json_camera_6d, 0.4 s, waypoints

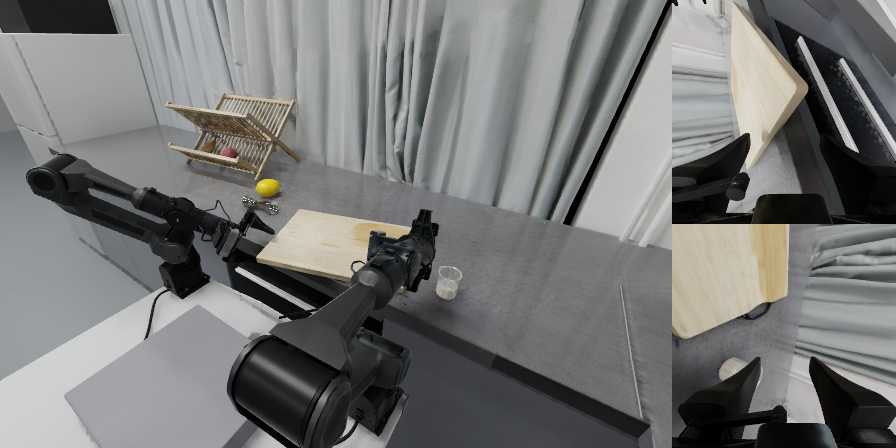R 195 48 663, 49 -5 87, 13 -98 -14, 62. L -205 60 860, 82 39 42, -51 83 23, 88. Camera 499, 0 -86 -51
{"right": {"position": [0.195, 0.048, 0.663], "rotation": [-0.861, -0.184, 0.473, 0.135, -0.981, -0.138], "gripper": 0.062}, "left": {"position": [-0.205, 0.060, 0.860], "rotation": [0.260, 0.403, -0.877, -0.511, 0.829, 0.230], "gripper": 0.088}}

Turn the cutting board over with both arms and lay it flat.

{"right": {"position": [0.190, 0.051, 0.674], "rotation": [-0.875, -0.195, 0.443, 0.130, -0.976, -0.172], "gripper": 0.062}, "left": {"position": [-0.171, 0.066, 0.835], "rotation": [0.141, 0.399, -0.906, -0.466, 0.834, 0.295], "gripper": 0.088}}
